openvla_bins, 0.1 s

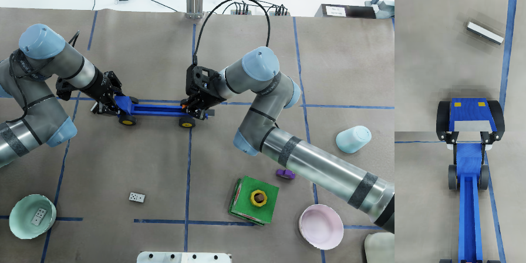R -36 -75 811, -61 26 75, 3 -94 35, 14. L -236 -83 812, 33 35 88, 3 -93 37, 47. Camera 807, 1 -35 -94

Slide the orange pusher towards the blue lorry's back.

128 128 128 128 128 129 73 128 128 128 128 128 128 18
